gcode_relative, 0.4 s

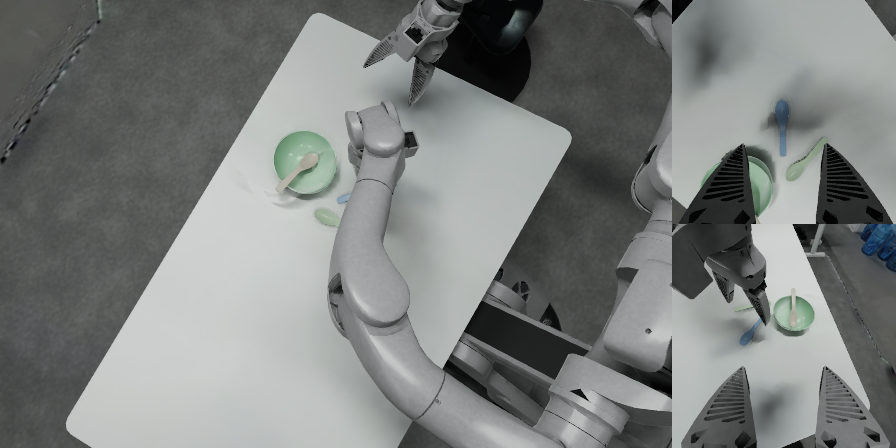R 528 -293 225, 17 40 -90, 98 -15 11, 118. L 463 -107 125, -2 0 -100, -77 64 1, 119. Camera 328 227 1366, 11 -17 -98, -84 -54 0

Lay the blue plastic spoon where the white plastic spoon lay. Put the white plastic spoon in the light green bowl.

T1 G91 G1 X0.1 Y0.4 Z0.8 A0.0 B0.0 C0.0 S120.0
T2 G91 G1 X1.5 Y-0.3 Z11.0 A0.0 B-0.2 C-0.1 S120.0
